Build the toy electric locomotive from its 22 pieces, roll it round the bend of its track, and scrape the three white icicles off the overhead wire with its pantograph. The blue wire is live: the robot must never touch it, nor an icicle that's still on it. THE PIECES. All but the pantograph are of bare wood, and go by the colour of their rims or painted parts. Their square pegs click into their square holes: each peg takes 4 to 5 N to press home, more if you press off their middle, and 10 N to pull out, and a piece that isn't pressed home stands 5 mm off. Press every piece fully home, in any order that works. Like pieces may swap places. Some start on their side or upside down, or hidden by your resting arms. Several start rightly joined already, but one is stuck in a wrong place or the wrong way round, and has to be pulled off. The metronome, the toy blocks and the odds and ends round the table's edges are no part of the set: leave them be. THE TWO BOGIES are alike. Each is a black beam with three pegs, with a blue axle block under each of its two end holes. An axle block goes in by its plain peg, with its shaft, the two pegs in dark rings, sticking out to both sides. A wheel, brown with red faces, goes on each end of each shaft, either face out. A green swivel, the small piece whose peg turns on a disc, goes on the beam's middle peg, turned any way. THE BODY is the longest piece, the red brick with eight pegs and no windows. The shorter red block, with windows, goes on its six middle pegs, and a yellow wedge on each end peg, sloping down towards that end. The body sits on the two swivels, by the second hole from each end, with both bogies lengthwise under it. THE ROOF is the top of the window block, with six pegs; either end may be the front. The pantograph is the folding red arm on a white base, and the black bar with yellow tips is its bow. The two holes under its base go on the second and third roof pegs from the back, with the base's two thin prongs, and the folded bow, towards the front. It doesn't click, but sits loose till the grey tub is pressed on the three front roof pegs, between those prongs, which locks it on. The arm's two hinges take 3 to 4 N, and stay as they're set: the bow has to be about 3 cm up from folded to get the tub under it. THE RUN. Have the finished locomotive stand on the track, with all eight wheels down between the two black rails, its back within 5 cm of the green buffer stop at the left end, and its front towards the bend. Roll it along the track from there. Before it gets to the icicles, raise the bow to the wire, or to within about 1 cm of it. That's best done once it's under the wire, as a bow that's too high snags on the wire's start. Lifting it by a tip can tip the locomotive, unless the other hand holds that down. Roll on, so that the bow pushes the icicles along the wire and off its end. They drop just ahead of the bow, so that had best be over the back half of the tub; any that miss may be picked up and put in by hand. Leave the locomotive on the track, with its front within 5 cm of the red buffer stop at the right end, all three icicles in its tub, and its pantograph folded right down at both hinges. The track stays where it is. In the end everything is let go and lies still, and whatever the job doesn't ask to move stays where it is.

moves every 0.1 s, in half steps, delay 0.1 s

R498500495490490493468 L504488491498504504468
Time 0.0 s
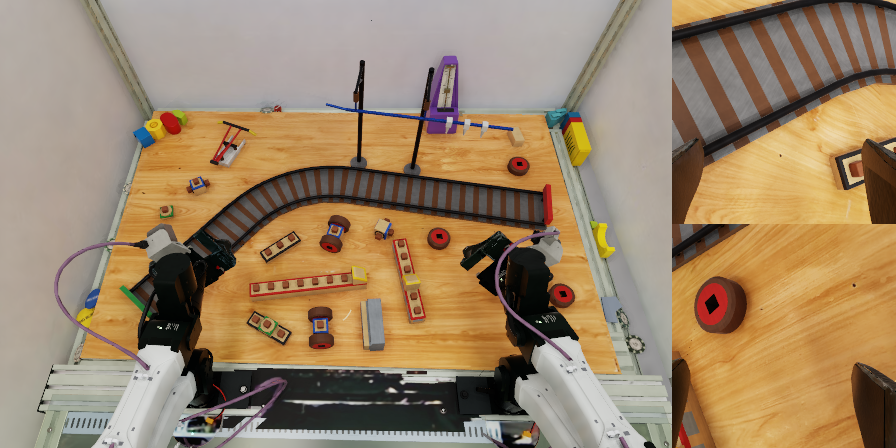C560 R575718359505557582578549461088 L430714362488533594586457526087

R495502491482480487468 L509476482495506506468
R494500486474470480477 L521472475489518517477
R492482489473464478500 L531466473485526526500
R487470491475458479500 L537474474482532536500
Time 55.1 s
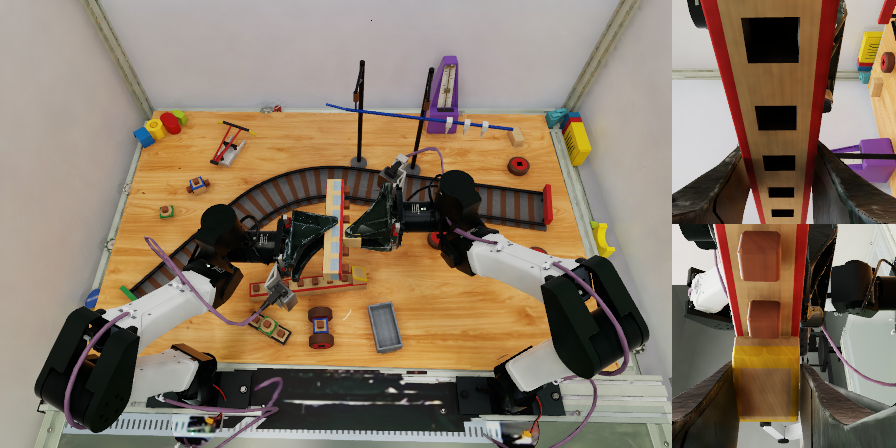C560 R498676350400505492505600502031 L497679350600500493501600505032

R537516485495488496490 L464486547504472495490
R537516485495488496490 L464486547504474495490
R539520484495488496490 L460482549507472495490
R537524480494486495490 L462480550508470493490
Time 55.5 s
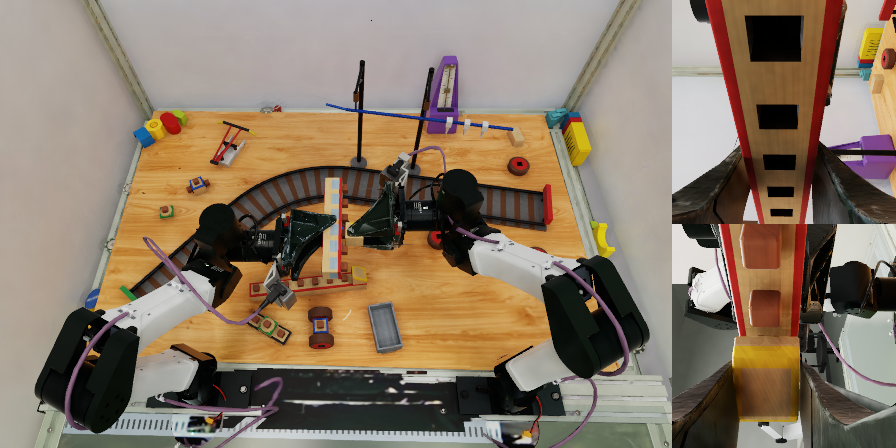C560 R501676351400505493505600504031 L495678352600500497501600505031

R516530472492486494490 L481482524507482495490
R506538478487490491490 L493482510507490495490
R503538486487494491490 L494482504507494495490
R503538490487496491490 L496482503507494495490
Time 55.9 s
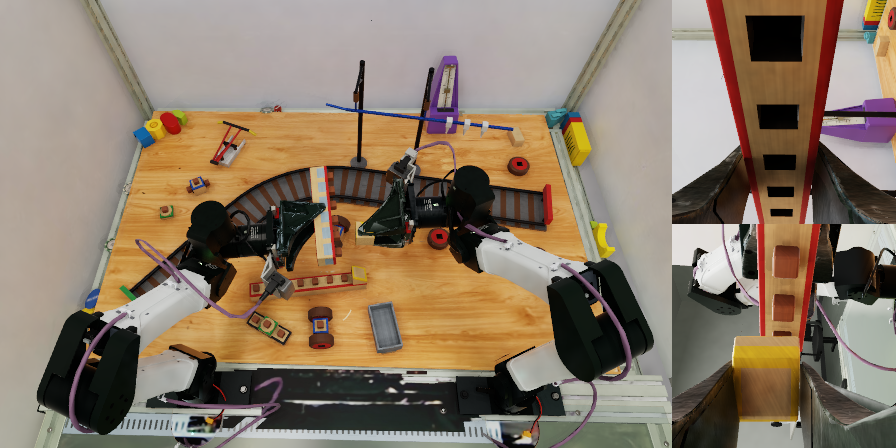C560 R504674349401504488503600507031 L491678357600499506500600505031

R503538490487498491490 L495482502507494495490
R504538493487498491490 L497484501507496495490
R504538493487498491490 L496484500507496495490
R504538493487498491490 L496482500507496495490
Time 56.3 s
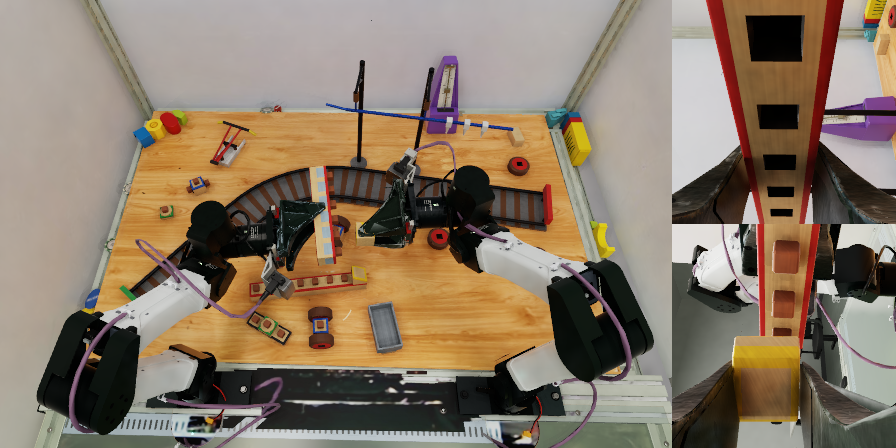C560 R504674349401504488503600507031 L491678357600499506500600505032

R502538492487498491490 L496484500507496495490
R502538492487500491490 L498484499507496495490
R501538494487500491490 L498482499507496495490
R503538495487500491490 L498484499507496495490
R503538495487500491490 L496482500507496495490
R503538495487500491490 L496484500507496495490
R503540495487500491490 L496482500507496495490
R503538495487500491490 L496484500507496495490
R503538495487500491490 L496484500507496495490
R501538494484500492490 L496484500507496495490
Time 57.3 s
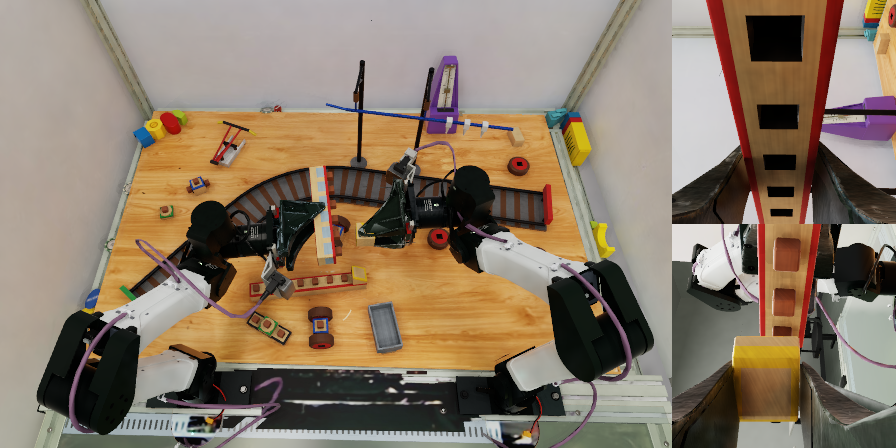C560 R504674349401504487503600507031 L491678357600499506500600505032

R501538494484500492490 L496482498507496495490
R503538495484500492490 L498484499507496495490
R503538495484500492490 L498484499507496495490
R503538495484500492490 L497484501507496495490
R503536495484500492490 L496484500506498496490
R503536495486500493490 L496486498506498496490
